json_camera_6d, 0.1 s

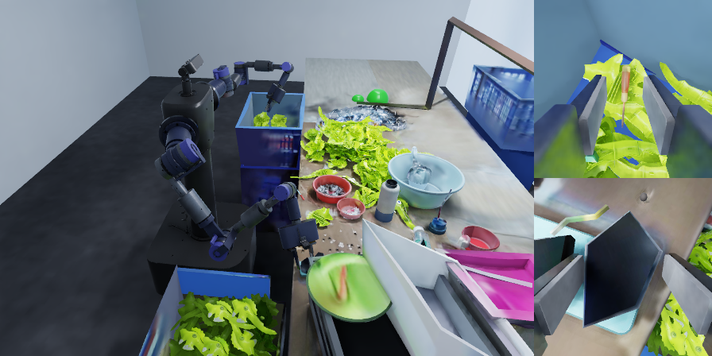R 156 346 1421, 22 97 4, -92 22 -33, 57. L 5 -473 2429, -47 83 32, -39 -52 76, 26. Camera 1135, 0 -83 -56
{"right": {"position": [0.156, 0.346, 1.421], "rotation": [0.334, -0.035, -0.942, -0.916, 0.222, -0.333], "gripper": 0.057}, "left": {"position": [0.005, -0.473, 2.429], "rotation": [-0.791, -0.229, -0.567, -0.395, -0.516, 0.760], "gripper": 0.026}}

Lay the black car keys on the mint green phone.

{"right": {"position": [0.156, 0.349, 1.424], "rotation": [0.339, -0.035, -0.940, -0.914, 0.225, -0.338], "gripper": 0.016}, "left": {"position": [0.005, -0.473, 2.429], "rotation": [-0.792, -0.230, -0.566, -0.394, -0.516, 0.761], "gripper": 0.026}}
